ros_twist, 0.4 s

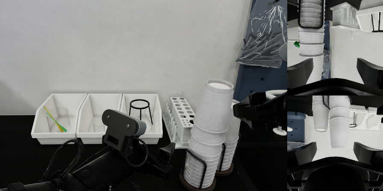R 381 -240 321, 86 13 -50, -14 99 1, 86. L 439 -53 205, 77 -62 -17, 63 78 -1, 86. Camera 96 -13 488, 90 -4 -44, -4 -100 2

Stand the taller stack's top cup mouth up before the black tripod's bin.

right_twist: {linear: {x: 0.070, y: 0.031, z: -0.002}, angular: {x: -0.01, y: 0.07, z: 0.05}}
right_gripper: {position: 0.086}
left_twist: {linear: {x: 0.016, y: -0.108, z: -0.073}, angular: {x: 0.00, y: -0.04, z: -0.12}}
left_gripper: {position: 0.086}
